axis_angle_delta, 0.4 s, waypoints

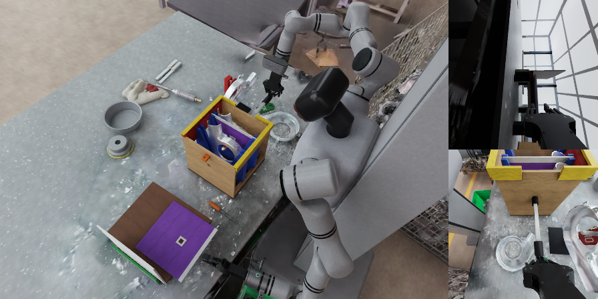R 315 -266 142, 1 26 -97, 100 -4 0, 5. L 156 416 84, 98 20 -2, 2 0 100, 31. Camera -27 595 1090, 31 -46 -83, -83 -56 0

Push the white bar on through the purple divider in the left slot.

right gripper: 0.5
left position: 3.8 0.2 -0.1; rotation: -0.19 -0.86 0.47 1.4; gripper: 3.0
